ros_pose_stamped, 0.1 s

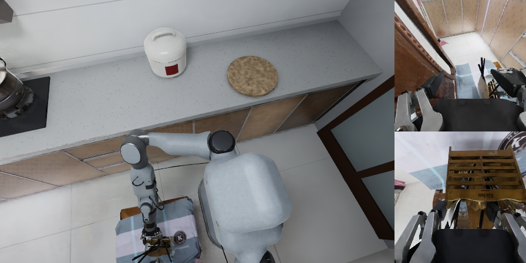R 420 115 157, 14 74 -66, -98 19 1, 72. L 424 220 323, 81 -10 -58, -15 -99 -3, 100. Camera 147 25 1382, -9 -40 -91, -98 21 0
right_pose: {position: {x: 0.4204, y: 0.1150, z: 0.1568}, orientation: {x: -0.578, y: 0.703, z: 0.267, w: 0.317}}
right_gripper: {position: 0.0716}
left_pose: {position: {x: 0.4241, y: 0.2203, z: 0.3233}, orientation: {x: 0.886, y: -0.073, z: 0.457, w: 0.021}}
left_gripper: {position: 0.1004}

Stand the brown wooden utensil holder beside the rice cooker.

right_pose: {position: {x: 0.4223, y: 0.1174, z: 0.1612}, orientation: {x: -0.578, y: 0.700, z: 0.268, w: 0.321}}
right_gripper: {position: 0.0519}
